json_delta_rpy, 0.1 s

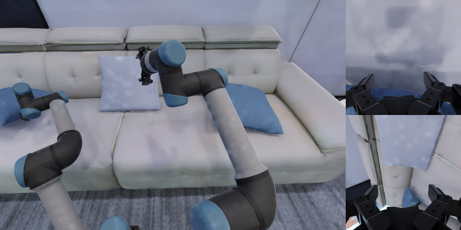R 475 122 492, 69 49 -53, -57 -7 -82, 85. L 651 892 82, 26 41 -88, -94 32 -13, 84. Camera -200 0 850, 73 -2 -69, -3 -100 0

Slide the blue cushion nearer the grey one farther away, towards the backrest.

{}
